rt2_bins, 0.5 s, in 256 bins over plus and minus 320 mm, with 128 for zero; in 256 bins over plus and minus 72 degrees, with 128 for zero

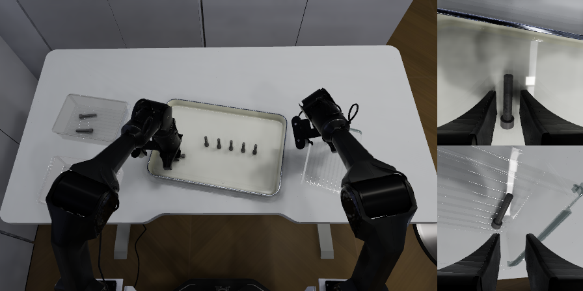R 412 -311 68, 16 -45 -88, 99 11 13, 22. L 370 132 18, 1 -6 -100, 100 -1 1, 21. Camera -14 -14 869, 44 2 -90, 1 -100 -2

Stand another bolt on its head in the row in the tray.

0 128 128 122 128 132 128 196 128 128 128 128 128 128 199
